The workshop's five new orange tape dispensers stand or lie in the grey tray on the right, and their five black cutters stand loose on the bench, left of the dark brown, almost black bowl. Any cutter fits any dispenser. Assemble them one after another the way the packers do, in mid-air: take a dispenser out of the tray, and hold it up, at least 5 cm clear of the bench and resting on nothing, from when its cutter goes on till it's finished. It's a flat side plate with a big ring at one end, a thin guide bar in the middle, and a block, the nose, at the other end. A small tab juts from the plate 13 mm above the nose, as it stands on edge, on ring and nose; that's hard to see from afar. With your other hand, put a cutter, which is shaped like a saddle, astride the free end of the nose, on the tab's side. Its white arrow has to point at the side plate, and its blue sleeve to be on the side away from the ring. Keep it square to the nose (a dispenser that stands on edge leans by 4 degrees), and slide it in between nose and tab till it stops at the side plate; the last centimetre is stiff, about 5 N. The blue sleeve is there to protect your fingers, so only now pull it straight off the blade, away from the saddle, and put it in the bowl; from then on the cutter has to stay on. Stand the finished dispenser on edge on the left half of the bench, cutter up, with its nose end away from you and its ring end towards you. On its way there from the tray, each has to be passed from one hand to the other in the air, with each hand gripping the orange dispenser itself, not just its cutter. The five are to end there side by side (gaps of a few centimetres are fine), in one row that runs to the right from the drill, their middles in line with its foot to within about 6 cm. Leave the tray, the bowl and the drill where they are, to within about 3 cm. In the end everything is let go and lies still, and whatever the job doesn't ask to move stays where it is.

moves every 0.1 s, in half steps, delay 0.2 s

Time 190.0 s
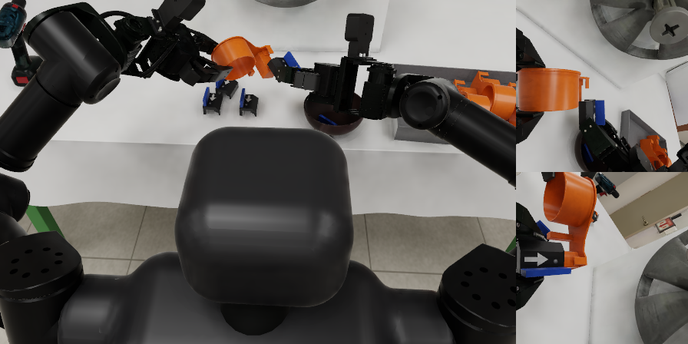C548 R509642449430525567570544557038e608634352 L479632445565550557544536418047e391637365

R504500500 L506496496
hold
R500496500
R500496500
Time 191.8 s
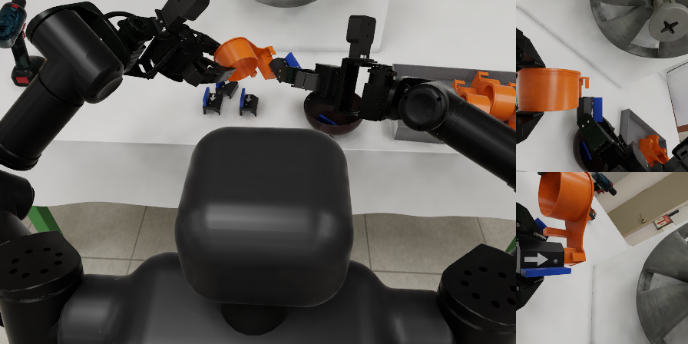C548 R510643451431525568570546555038e608634352 L481632444565550557545535418047e392637366

R488504499509504483490
R488510499511506481490
R486512499509506481490
R488508503507504485490
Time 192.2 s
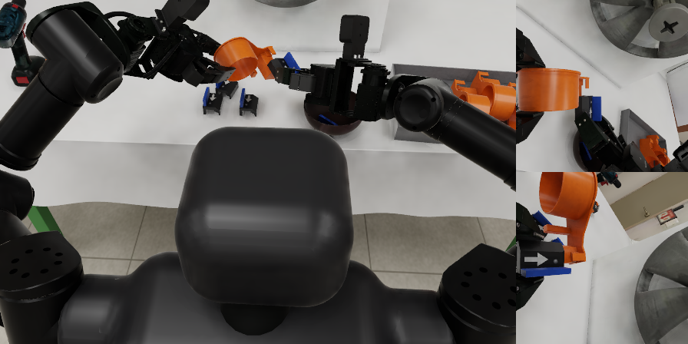C548 R509644451435528571575538554038e607634353 L481632444565550557545535418047e392637366

R490506505503502490490
R491502509
R491500513
R495500510
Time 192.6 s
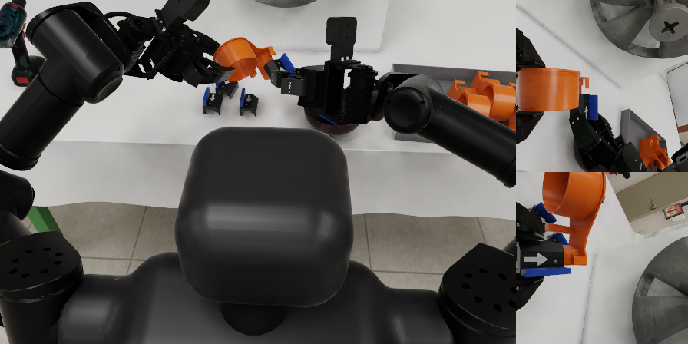C548 R507645452440530574580529553038e605633355 L481632444565550557545535418047e392637366

R495500508
R493498511502500500490
R493498511
R493498511
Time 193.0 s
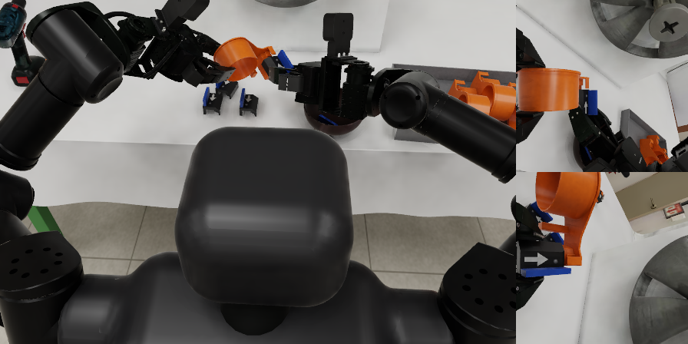C548 R506644454440530574580528553038e603632357 L481632444565550557545535418047e392637366

R493498511502498500490
R495498508
R495498510
R493496511502498500490
